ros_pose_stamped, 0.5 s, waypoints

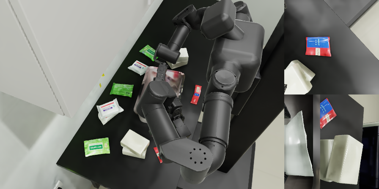R 268 156 84, -12 79 -60, 99 14 -1, 81. L 148 306 223, 0 0 -100, 67 75 0, 108. Camera 59 803 1167, 23 -55 -80, -92 -39 1
right_pose: {position: {x: 0.2683, y: 0.1562, z: 0.0843}, orientation: {x: -0.586, y: -0.674, z: -0.292, w: 0.341}}
right_gripper: {position: 0.0809}
left_pose: {position: {x: 0.1481, y: 0.3056, z: 0.2227}, orientation: {x: -0.357, y: -0.934, z: 0.000, w: 0.002}}
left_gripper: {position: 0.1080}

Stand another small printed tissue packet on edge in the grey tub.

right_pose: {position: {x: 0.3009, y: 0.0723, z: 0.1501}, orientation: {x: -0.530, y: -0.778, z: -0.247, w: 0.230}}
right_gripper: {position: 0.0817}
left_pose: {position: {x: 0.2358, y: 0.3426, z: 0.1731}, orientation: {x: -0.140, y: -0.982, z: -0.006, w: -0.123}}
left_gripper: {position: 0.1079}
